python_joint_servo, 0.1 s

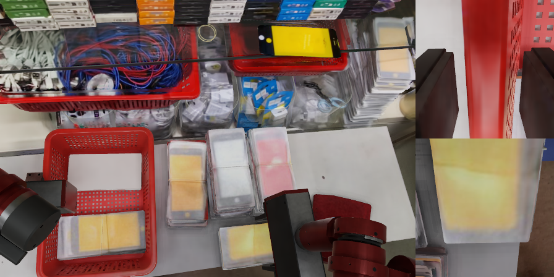R joints 156 -123 15 41 58 -86 -20, 361 7 106, -1 12 -99, -100 0 1, 78. L joints -127 -65 143 -80 -42 88 -38, 474 426 69, 0 1 -100, -4 -100 -1, 25. Camera 367 208 781, 29 -15 -94, -12 -99 12
right.servo_j([2.726, -2.138, 0.270, 0.710, 1.013, -1.496, -0.352])
right.gripper.move(0.078)
left.servo_j([-2.208, -1.143, 2.494, -1.392, -0.740, 1.535, -0.656])
left.gripper.move(0.025)

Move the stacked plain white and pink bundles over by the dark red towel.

left.servo_j([-2.208, -1.143, 2.494, -1.391, -0.740, 1.535, -0.657])
left.gripper.move(0.026)
